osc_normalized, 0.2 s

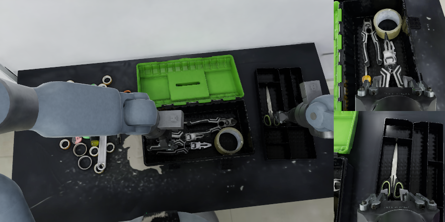R 380 -436 72, 25 0 -97, 2 -100 0, 26. L 330 -68 113, -4 -34 -94, -99 14 -1, 48. Camera 145 -18 1014, 30 -3 -95, -11 -99 0

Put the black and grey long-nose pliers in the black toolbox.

[0.000, 0.000, 0.000, 0.000, 0.000, 0.000, 0.49, -0.036, -0.072, -0.156, 0.007, -0.015, -0.067, 0.91]
